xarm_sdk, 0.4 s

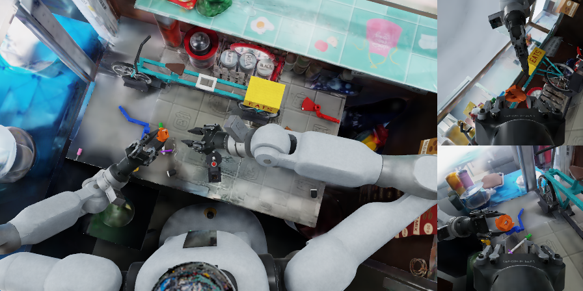R 368 38 201, 26 73 -63, 81 -52 -27, 36. L 381 117 182, 57 -78 26, -27 -48 -84, 43. Camera 160 -41 1182, 17 -1 -98, -6 -100 0
right.set_servo_cartesian([368.1, 38.3, 201.5, -157.1, -46.7, 40.1])
right.set_gripper_position(299)
left.set_servo_cartesian([381.2, 116.7, 181.5, -72.5, -28.9, -152.6])
left.set_gripper_position(356)

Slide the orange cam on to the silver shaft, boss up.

right.set_servo_cartesian([373.5, 45.6, 205.9, -132.4, -32.9, 6.2])
right.set_gripper_position(309)
left.set_servo_cartesian([388.3, 117.5, 183.2, -72.5, -28.9, -152.6])
left.set_gripper_position(245)
